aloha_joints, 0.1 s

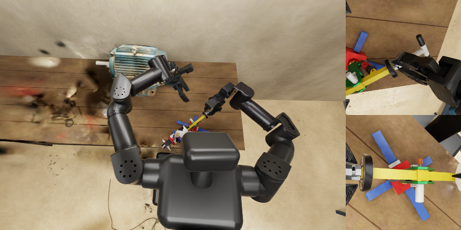R joints -54 -43 67 -93 10 0 86, 387 -132 181, -24 20 -95, 72 69 -3, 27. L joints -86 28 -96 -72 56 38 -67, 450 14 266, -38 -59 -72, -89 1 46, 103. Camera 50 92 1179, 29 2 -96, 8 -100 0
[-1.497, 0.489, -1.684, -1.251, 0.975, 0.669, -1.164, 1.00, -0.935, -0.755, 1.169, -1.628, 0.179, -0.006, 1.504, 0.26]

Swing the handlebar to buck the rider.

[-1.497, 0.489, -1.684, -1.251, 0.975, 0.669, -1.164, 1.00, -0.941, -0.749, 1.173, -1.619, 0.185, -0.025, 1.504, 0.00]
